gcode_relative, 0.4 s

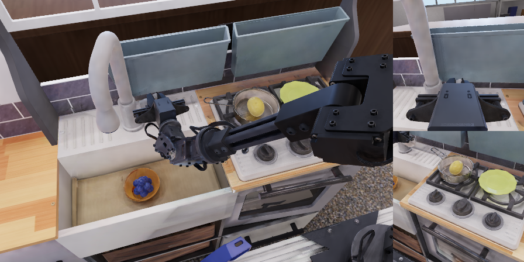R 369 265 79, 97 13 -20, 12 -99 -6, 11. Camera -13 282 482, 58 -15 -80, -24 -97 1

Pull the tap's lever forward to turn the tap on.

G91 G1 X-7.4 Y-1.0 Z-7.2 A0.4 B-10.3 C-0.5 S0.0
